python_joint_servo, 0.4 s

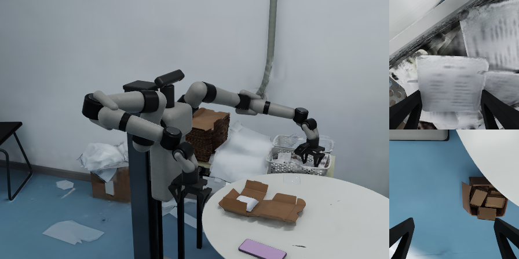R joints -75 106 -74 -133 4 16 -74, 318 -328 125, -4 3 -100, 100 1 -4, 89. L joints -50 53 -34 -60 -24 -32 -80, 549 425 19, 0 -1 -100, -93 37 0, 61. Torso joints 520. Base. Camera 949 -1455 865, -45 83 -34, 88 48 0
right.servo_j([-1.318, 1.848, -1.285, -2.326, 0.077, 0.276, -1.294])
right.gripper.move(0.089)
left.servo_j([-0.869, 0.922, -0.601, -1.048, -0.422, -0.560, -1.403])
left.gripper.move(0.061)
torso.move(0.520)
base.move(0.000, 0.000, 0.000)

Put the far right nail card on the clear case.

left.servo_j([-0.957, 1.010, -0.680, -1.150, -0.278, -0.426, -1.484])
left.gripper.move(0.055)
base.move(0.000, 0.000, -0.001)
